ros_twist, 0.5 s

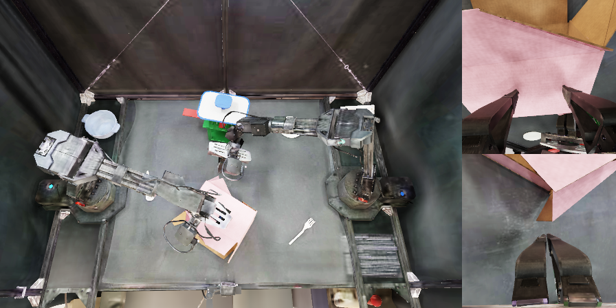R 73 26 65, -38 35 -86, 10 94 34, 0. L -91 46 152, 15 -10 -98, 57 82 0, 58. Camera -308 4 1033, 42 -2 -91, -2 -100 1

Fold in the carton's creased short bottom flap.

right_twist: {linear: {x: -0.017, y: 0.042, z: -0.024}, angular: {x: -0.02, y: -0.15, z: 0.42}}
right_gripper: {position: 0.000}
left_twist: {linear: {x: 0.000, y: 0.000, z: 0.000}, angular: {x: 0.00, y: 0.00, z: 0.00}}
left_gripper: {position: 0.058}
